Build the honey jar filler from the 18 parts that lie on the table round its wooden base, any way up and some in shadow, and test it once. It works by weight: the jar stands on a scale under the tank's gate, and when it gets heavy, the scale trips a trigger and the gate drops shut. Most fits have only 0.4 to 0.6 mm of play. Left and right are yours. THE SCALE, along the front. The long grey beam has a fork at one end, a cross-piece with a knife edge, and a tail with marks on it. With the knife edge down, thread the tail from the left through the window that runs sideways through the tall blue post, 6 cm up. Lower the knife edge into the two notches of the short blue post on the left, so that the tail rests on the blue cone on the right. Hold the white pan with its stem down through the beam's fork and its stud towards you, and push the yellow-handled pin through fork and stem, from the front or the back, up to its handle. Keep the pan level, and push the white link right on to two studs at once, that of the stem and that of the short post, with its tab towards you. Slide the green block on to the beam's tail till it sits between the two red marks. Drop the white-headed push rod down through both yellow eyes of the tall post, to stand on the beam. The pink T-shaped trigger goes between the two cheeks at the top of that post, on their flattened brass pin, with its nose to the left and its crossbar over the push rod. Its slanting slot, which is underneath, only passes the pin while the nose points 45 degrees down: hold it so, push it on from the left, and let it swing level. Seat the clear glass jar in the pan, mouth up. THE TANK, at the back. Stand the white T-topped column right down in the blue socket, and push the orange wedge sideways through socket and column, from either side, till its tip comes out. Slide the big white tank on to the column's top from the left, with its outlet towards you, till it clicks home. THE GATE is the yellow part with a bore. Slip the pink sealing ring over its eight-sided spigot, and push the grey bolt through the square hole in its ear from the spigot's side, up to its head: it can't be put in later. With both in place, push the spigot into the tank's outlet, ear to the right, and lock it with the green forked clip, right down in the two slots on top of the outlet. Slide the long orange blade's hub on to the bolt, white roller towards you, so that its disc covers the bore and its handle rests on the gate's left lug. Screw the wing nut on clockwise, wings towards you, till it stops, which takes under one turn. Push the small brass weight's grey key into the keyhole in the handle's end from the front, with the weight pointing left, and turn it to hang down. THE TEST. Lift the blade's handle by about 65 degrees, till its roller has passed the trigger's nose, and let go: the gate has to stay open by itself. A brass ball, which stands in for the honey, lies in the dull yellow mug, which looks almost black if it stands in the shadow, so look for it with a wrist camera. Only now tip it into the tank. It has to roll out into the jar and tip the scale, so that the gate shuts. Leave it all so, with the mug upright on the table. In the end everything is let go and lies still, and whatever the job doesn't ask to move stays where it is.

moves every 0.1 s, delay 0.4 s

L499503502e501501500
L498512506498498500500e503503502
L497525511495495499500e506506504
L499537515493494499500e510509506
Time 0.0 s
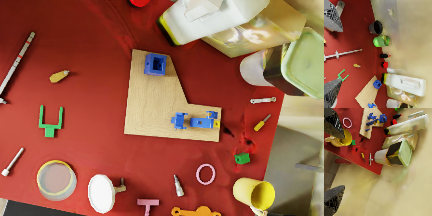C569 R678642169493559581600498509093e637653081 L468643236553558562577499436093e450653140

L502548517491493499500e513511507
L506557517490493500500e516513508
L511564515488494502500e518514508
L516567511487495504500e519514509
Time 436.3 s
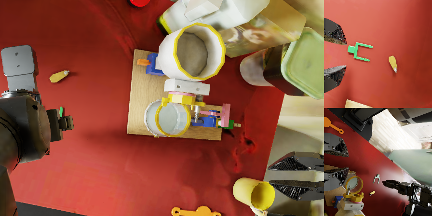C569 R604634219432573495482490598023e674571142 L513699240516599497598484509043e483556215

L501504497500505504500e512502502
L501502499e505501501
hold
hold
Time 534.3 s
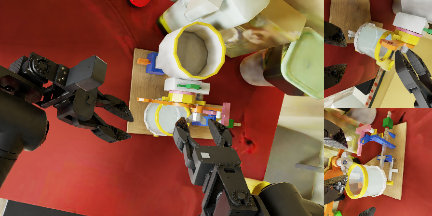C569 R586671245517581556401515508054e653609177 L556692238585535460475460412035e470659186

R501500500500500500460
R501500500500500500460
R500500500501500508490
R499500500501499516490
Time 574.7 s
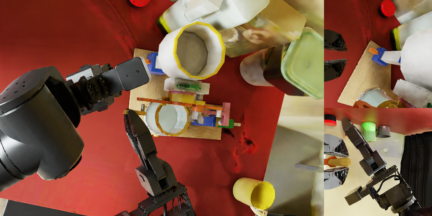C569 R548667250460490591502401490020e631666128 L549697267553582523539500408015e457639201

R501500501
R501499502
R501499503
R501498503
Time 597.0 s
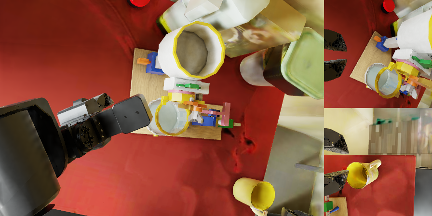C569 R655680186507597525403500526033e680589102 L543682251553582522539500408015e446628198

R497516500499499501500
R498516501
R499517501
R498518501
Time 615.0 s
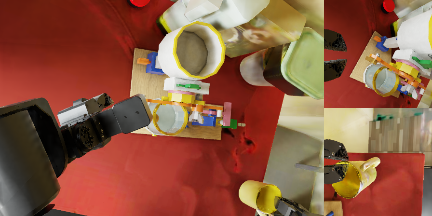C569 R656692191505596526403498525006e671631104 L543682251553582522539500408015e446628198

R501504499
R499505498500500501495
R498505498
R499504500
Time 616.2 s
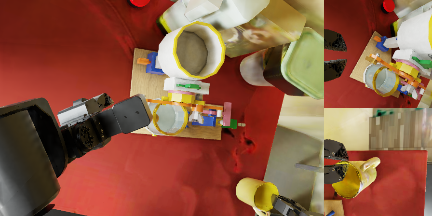C569 R656695191501596528403493525006e671631103 L543682251553582522539500408015e446628198

R501503501
R500503501
R499503501501501501495e502496498
R498503501e502494497
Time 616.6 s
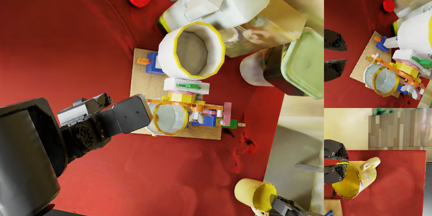C569 R656696191500596528403492525006e671631102 L543682251553582522539500408015e446628198

R500502499
R500502499
R499503499
R499503499
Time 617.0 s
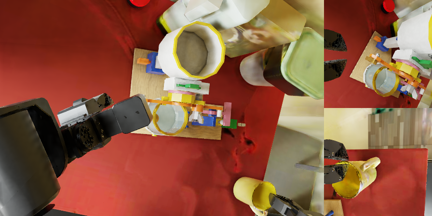C569 R655697192499596529404491526006e671631102 L543682251553582522539500408015e446628198

R499503500
R499503500
R499503500e502497500
R498503500e502496500
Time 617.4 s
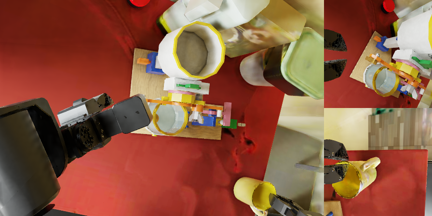C569 R656698192500596529404492526006e671631102 L543682251553582522539500408015e446628198

R499503498
R497504497
R497503497
R497503497
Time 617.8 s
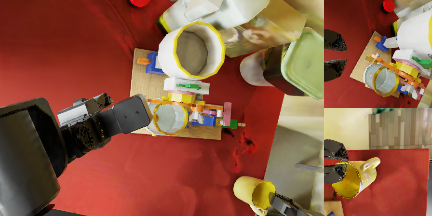C569 R656698193500595530404491526006e671630101 L543682251553582522539500408015e446628198

R498502498
R499502499
R499502499
R500500500
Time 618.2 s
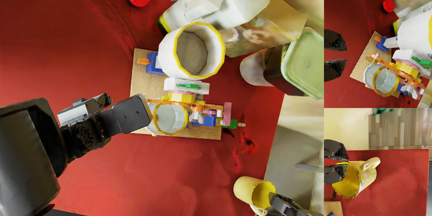C569 R656698192499596529404491526006e671630101 L543682251553582522539500408015e446628198

hold
hold
hold
hold
R501500500500500500524
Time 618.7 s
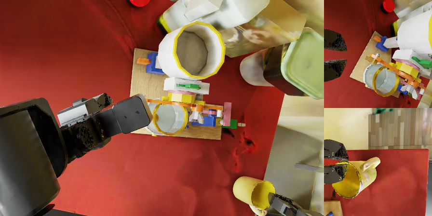C569 R656698192499596529404491526006e671630102 L543682251553582522539500408015e446628198

R500500500500500500524
R500500500500500500520
R500500500501500500508
hold
hold
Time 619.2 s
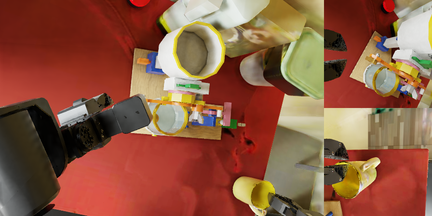C569 R656698192499596529404491526023e671630102 L543682251553582522539500408015e446628198

R501498502
R501499502
R500492499
R501485496
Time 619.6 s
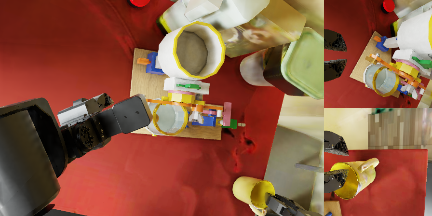C569 R656698192499596529404491526028e671629101 L543682251553582522539500408015e446628198

R502466493
R503452491
R504467495
R503490499
hold
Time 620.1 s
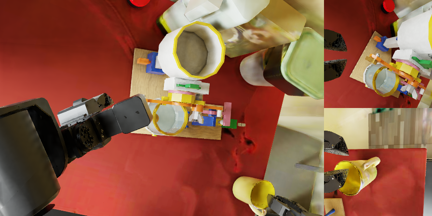C569 R655689190498596529404490526028e673626100 L543682251553582522539500408015e446628198

hold
hold
hold
hold
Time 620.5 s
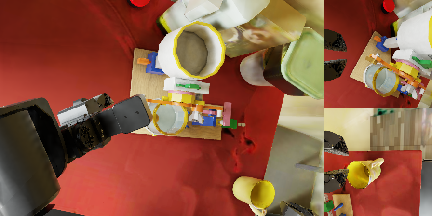C569 R656683189499595530404491526028e675621099 L543682251553582522539500408015e446628198

hold
hold
hold
hold
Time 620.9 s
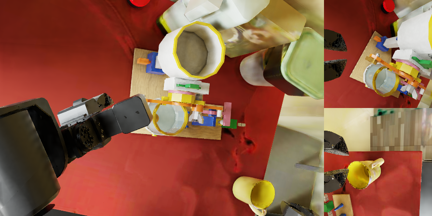C569 R656683189499595530404491526028e675620099 L543682251553582522539500408015e446628198

hold
hold
hold
hold
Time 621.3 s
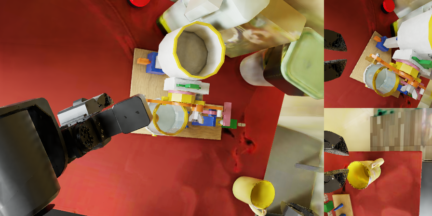C569 R656683189499595530404491526028e675620099 L543682251553582522539500408015e446628198

hold
hold
hold
hold
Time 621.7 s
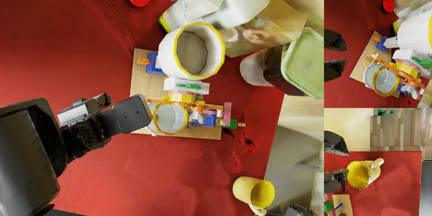C569 R656683189499596530404491526028e675620099 L543682251553582522539500408015e446628198

done
